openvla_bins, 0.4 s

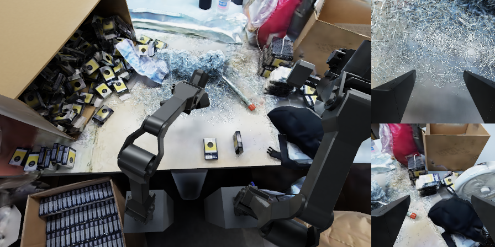R 375 -118 526, 38 -39 84, 88 44 -20, 85. L -12 -72 811, -15 2 99, 96 -24 15, 65. Camera 770, 1 -42 -91

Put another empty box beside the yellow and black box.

128 128 128 128 128 128 253 1 81 156 138 95 99 196
